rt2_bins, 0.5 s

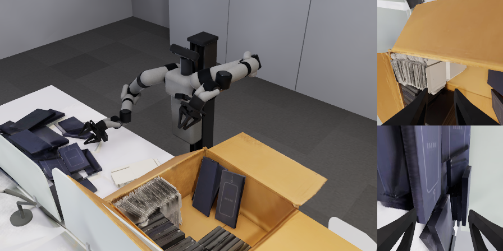R 550 -234 72, 92 -20 -32, 30 -14 94, 59. L 433 369 377, 57 -16 -81, -80 11 -59, 29. Base. Camera 1350 1276 1263, -60 -57 -56, -69 72 0

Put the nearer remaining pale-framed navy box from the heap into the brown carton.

0 121 118 123 116 126 137 84 128 128 128 128 128 128 170 128 128 128
